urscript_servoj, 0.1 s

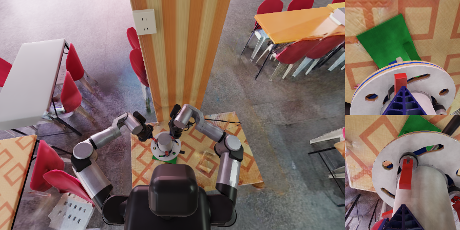R joints -89 -40 54 -83 -90 88 43, 420 -3 342, 5 21 -98, -94 -32 -12, 0. L joints -90 66 -81 -94 104 64 -13, 427 135 281, 10 -23 -97, 81 -55 22, 0. Camera 37 -32 1314, 48 2 -88, 0 -100 -2
servoj([-1.5492, -0.6936, 0.9395, -1.4407, -1.5654, 1.5344, 0.7499]) # right
rq_move(255) # right
servoj([-1.5778, 1.1517, -1.4178, -1.6441, 1.8078, 1.1117, -0.2239]) # left
rq_move(255) # left

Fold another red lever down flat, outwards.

servoj([-1.5267, -0.6922, 0.9503, -1.4367, -1.5574, 1.5176, 0.7402]) # right
